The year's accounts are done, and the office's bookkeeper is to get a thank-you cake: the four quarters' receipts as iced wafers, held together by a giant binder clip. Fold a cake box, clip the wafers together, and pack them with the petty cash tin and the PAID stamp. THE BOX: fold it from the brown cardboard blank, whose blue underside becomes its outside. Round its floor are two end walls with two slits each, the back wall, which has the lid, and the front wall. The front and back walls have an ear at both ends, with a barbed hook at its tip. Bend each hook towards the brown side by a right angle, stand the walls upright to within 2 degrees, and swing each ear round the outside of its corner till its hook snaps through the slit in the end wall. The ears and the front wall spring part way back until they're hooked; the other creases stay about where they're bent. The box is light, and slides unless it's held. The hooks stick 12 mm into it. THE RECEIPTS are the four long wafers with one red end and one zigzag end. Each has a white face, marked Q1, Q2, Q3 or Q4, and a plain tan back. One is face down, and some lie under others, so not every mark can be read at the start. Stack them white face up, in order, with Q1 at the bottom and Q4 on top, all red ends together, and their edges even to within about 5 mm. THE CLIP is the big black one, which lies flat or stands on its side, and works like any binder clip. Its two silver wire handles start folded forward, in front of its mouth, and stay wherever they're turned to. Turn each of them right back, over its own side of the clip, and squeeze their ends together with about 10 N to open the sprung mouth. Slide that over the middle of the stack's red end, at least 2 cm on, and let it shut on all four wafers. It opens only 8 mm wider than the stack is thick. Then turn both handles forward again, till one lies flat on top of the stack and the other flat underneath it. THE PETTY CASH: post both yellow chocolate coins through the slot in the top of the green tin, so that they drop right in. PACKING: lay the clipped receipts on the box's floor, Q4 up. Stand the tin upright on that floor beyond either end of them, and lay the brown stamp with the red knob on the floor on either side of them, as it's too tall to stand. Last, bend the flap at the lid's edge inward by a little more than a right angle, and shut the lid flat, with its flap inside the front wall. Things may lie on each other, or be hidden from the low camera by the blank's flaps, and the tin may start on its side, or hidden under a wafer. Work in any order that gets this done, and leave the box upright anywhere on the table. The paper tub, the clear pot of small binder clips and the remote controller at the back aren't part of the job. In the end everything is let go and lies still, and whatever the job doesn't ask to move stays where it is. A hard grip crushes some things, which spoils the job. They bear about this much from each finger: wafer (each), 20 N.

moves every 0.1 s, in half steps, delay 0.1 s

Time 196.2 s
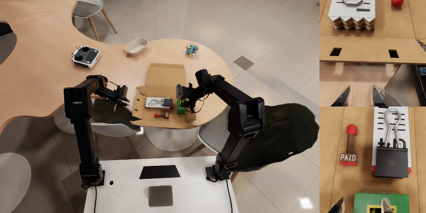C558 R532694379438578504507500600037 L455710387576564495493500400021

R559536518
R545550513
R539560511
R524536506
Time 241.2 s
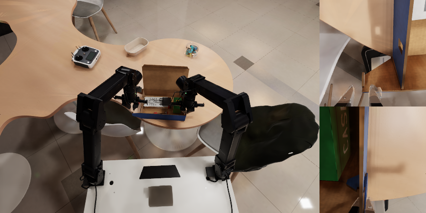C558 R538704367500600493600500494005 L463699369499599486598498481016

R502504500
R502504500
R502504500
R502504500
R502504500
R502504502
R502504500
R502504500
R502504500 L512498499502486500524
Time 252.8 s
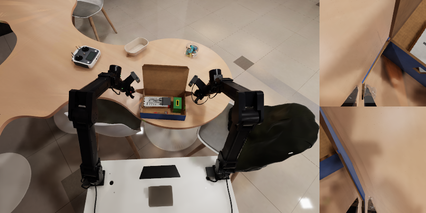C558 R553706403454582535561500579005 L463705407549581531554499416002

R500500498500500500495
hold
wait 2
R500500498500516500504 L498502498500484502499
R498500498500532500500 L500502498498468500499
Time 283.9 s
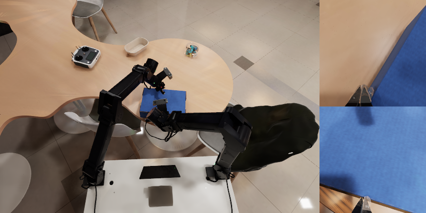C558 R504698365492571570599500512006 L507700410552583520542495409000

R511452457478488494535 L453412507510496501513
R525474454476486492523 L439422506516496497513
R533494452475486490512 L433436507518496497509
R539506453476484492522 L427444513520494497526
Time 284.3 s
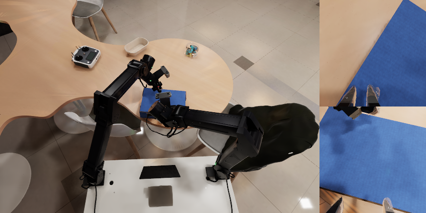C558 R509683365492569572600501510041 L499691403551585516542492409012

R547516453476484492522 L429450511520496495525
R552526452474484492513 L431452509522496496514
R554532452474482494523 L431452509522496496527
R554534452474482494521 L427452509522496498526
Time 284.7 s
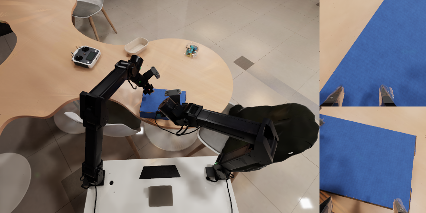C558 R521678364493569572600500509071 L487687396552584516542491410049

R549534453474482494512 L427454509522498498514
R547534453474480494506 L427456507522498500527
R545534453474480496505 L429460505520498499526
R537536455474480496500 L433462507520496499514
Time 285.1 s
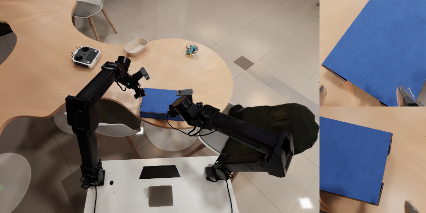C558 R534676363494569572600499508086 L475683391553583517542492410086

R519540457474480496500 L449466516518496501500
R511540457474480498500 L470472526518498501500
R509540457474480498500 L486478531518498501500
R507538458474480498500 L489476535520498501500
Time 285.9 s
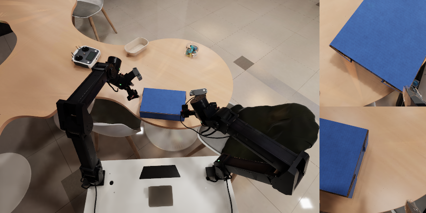C558 R546674361496569572600497508086 L469680390553582520543495410087

R491542461474480502500 L493488520510498501500
R489540461476480502500 L495494512
R483542463476480502500 L497496508
R477542462476480502500 L498498504
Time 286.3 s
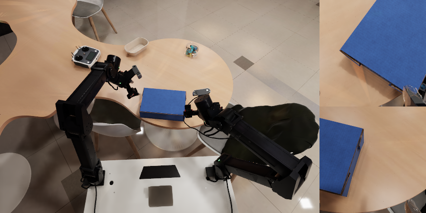C558 R549674361496569572600497508086 L469679392552582524543499410087

R472544464474480502500
R472544464476480502500
R472542464476480502500
R472540464476482502500
R476532472480484505500
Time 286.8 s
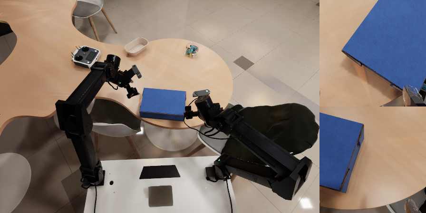C558 R548676359495573568599496512086 L468679393552582524543499410087

R479522480486488505500
R485512487492492505500
R492506493496496504500
R496504496
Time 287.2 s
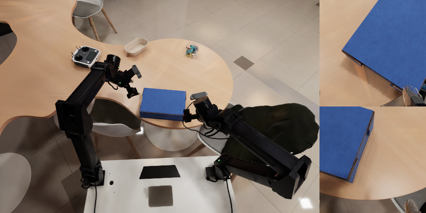C558 R546679357490576564599499516086 L468679393552582524543499410087

R496502498
hold
hold
hold
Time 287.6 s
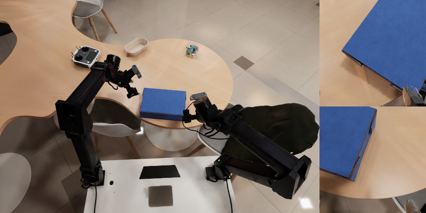C558 R546679356490577563599500517086 L468679393552582524543499410087

hold
hold
hold
hold
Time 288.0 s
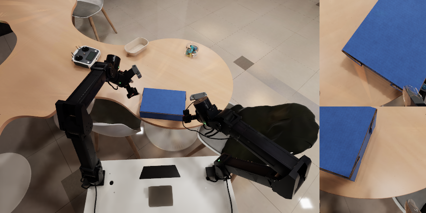C558 R546679356490577563599500517086 L468679393552582524543499410087

hold
hold
hold
hold
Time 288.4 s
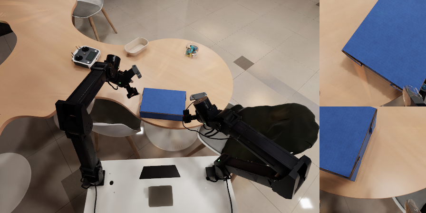C558 R546679356489577563599500517086 L468679393552582524543499410087

hold
hold
hold
hold
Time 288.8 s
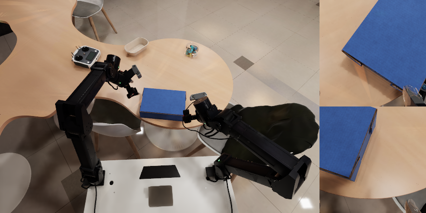C558 R546679356489577563599500517086 L468679393552582524543499410087

done
